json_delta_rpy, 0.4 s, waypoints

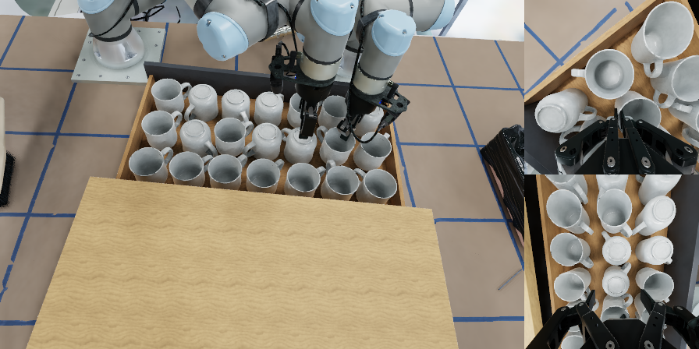R 369 165 154, 0 0 -100, -100 9 0, 87. L 354 291 90, 6 -2 -100, 75 -66 6, 7. Camera 878 14 795, -49 7 -87, 2 100 7

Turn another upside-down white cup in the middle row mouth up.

{"right": {"position": {"x": 0.1, "y": 7.7, "z": -31.5}, "grip": 1.00}, "left": {"position": {"x": 0.0, "y": 0.1, "z": 8.5}, "grip": 0.20}}
